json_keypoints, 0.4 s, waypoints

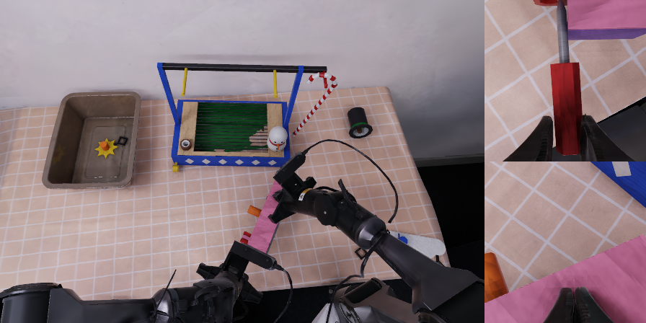R 259 -155 101, 40 32 -86, 63 -77 1, 0. L 81 -29 87, 26 -14 -95, -50 -87 -1, 16. Camera 4 -29 856, 43 -5 -90, -8 -100 2
{"right": {"points": [210.7, -194.2, 203.8, 252.9, -147.6, 101.1, 265.6, -163.0, 101.3]}, "left": {"points": [49.4, -12.3, 201.3, 71.8, -44.9, 86.5, 89.8, -13.6, 86.8]}}

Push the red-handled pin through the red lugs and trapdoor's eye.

{"right": {"points": [210.5, -194.7, 203.1, 249.2, -147.7, 99.3, 262.1, -163.0, 99.1]}, "left": {"points": [37.5, -4.2, 201.8, 63.8, -30.7, 87.3, 73.8, -13.4, 87.3]}}
